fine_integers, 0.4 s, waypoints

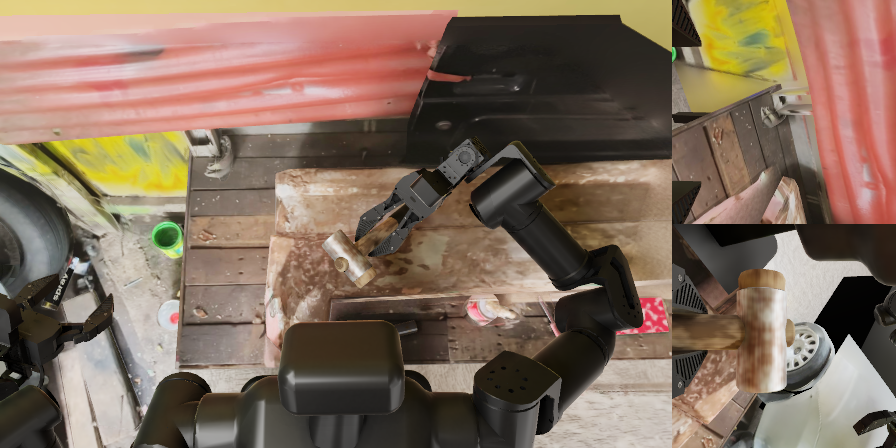R 326 -71 317, -42 63 -65, 75 64 14, 31. L 266 454 301, 76 -30 -58, -36 -93 1, 108. Camera 11 1 1297, 34 -1 -94, -3 -100 0
32639,-7103,31707,-9160,-21659,-5948,3124,26648,45411,30147,26042,-4783,13415,10780

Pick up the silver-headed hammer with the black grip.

30122,2220,31451,-5349,-23736,-4407,0,26648,45411,30147,26042,-4783,13415,10780
